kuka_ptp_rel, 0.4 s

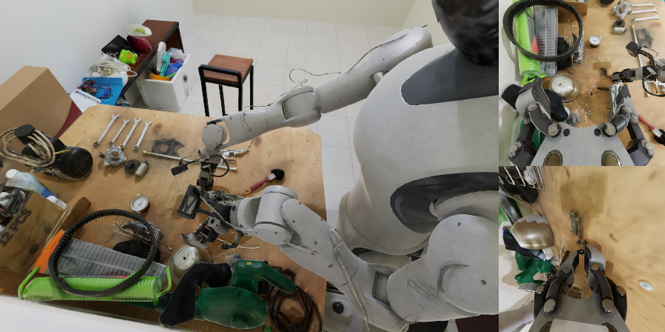R joints -31 -85 51 -27 -11 -4 60, 541 -17 21, 13 71 -69, 1 -70 -72, 9. L joints 81 -89 -72 -123 95 12 -67, 479 137 228, 83 -8 -56, -9 -100 1, 120. Camera 304 355 812, 9 -57 -82, -99 -15 0

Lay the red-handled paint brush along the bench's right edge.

R: PTP_REL {A1 -0.12, A2 0.00, A3 0.01, A4 -0.20, A5 0.02, A6 0.21, A7 -0.08}
R: GRIP(23.9)
L: GRIP(120.6)
